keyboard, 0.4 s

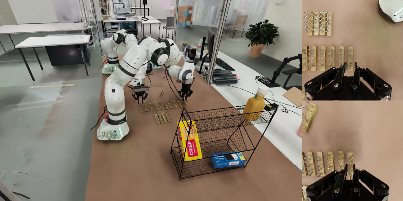R 300 818 1209, 0 100 -2, 98 0 18, 22. L -89 813 1151, 1 98 -18, -98 -2 -19, 34. Camera 865, 0 57 82, 100 0 0

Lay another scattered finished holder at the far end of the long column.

R> x22 L> x1
